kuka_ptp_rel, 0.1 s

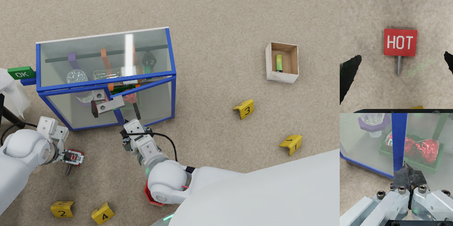R joints -46 80 -34 83 37 -13 44, 476 108 164, 81 25 -53, 29 -96 -1, 0. L joints 9 -38 61 -76 -71 40 -1, 444 318 68, 16 -10 -98, -48 -88 1, 100. Camera 103 66 1172, 34 -9 -94, -25 -97 0

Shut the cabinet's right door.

R: PTP_REL {A1 0.44, A2 0.74, A3 0.22, A4 -0.91, A5 -0.01, A6 -0.13, A7 0.44}
L: PTP_REL {A1 0.02, A2 0.02, A3 -0.10, A4 -0.05, A5 -0.04, A6 -0.03, A7 -0.05}
L: GRIP(101.0)
